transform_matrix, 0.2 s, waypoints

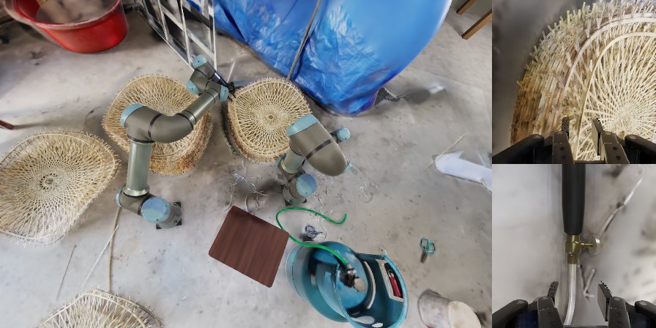R 287 -582 53, 24 14 -96, 60 75 26, 46. L 660 -91 198, -15 -60 -78, 17 -80 58, 28. Camera -199 73 1164, 36 -15 -92, -19 -98 9
right matrix: -0.761 0.605 0.235 0.287 0.643 0.753 0.142 -0.582 -0.092 0.259 -0.962 0.053; gripper: 0.046
left matrix: 0.974 0.174 -0.148 0.660 0.050 -0.795 -0.604 -0.091 -0.223 0.581 -0.783 0.198; gripper: 0.028

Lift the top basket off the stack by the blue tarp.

right matrix: -0.757 0.610 0.235 0.286 0.648 0.748 0.143 -0.581 -0.088 0.261 -0.961 0.046
left matrix: 0.973 0.178 -0.148 0.656 0.054 -0.797 -0.602 -0.100 -0.225 0.577 -0.785 0.194
